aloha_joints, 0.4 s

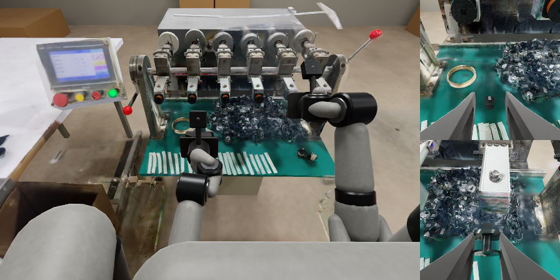R joints 3 8 2 -140 19 78 11, 575 -190 234, 84 3 -54, 4 -100 0, 24. L joints 32 2 -23 -139 -16 33 9, 525 87 166, 98 0 -22, 0 -100 0, 30. Torso joints 600. Base. Camera 63 58 600, 70 0 -71, 0 -100 0
[0.553, 0.043, -0.395, -2.418, -0.275, 0.576, 0.159, 0.34, 0.047, 0.142, 0.036, -2.443, 0.326, 1.354, 0.192, 0.26, 0.600, 0.000, 0.000, 0.000]

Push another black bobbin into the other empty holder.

[0.553, 0.043, -0.395, -2.418, -0.275, 0.576, 0.159, 0.33, 0.033, 0.125, 0.037, -2.424, 0.247, 1.357, 0.122, 0.21, 0.600, 0.000, 0.000, 0.000]
